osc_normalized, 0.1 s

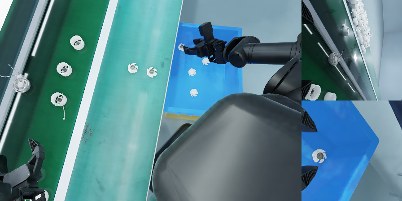R 362 -473 -149, 68 -8 -73, -18 -98 -6, 61. L 472 339 131, 93 -25 -28, -26 -96 -1, 94. Camera 159 31 766, 15 -16 -98, -72 -70 0

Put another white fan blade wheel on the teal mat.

[0.026, -0.036, -0.102, -0.018, 0.053, -0.152, -0.31, 0.000, 0.000, 0.000, 0.000, 0.000, 0.000, -1.00]
